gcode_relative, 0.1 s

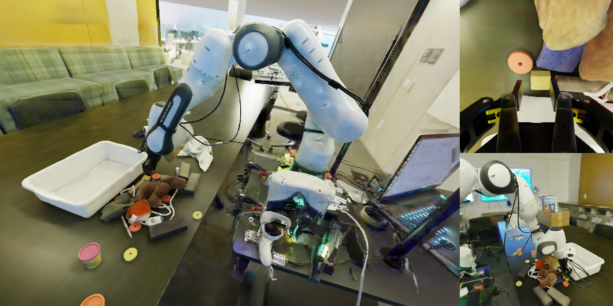R 646 73 58, 23 2 -97, -13 99 -1, 40. Camera 183 647 634, 16 -83 -53, -95 -28 15

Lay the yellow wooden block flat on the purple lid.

G91 G1 X0.1 Y-0.3 Z0.1 A0.0 B0.0 C0.0 S40.3
